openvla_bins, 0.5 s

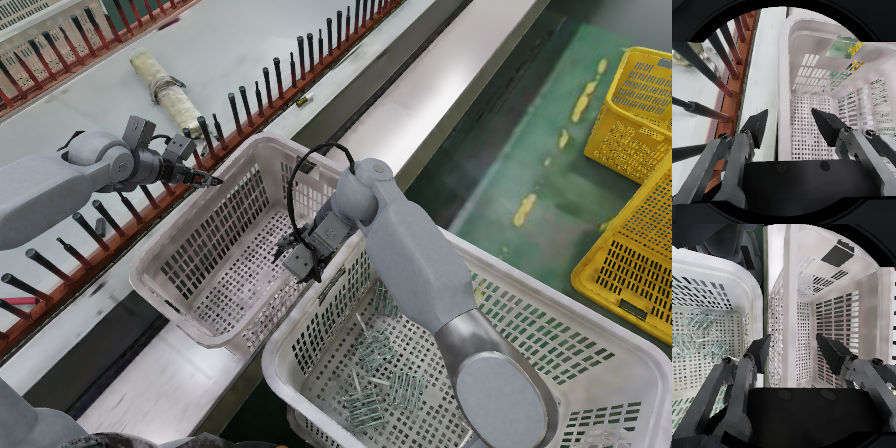R -102 99 851, -52 52 68, -75 -66 -7, 64. L -304 -112 983, 40 1 92, 86 34 -38, 63. Camera 1078, 0 -54 -84

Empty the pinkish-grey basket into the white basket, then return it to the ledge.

140 124 106 137 119 132 166 122 127 104 128 128 128 166
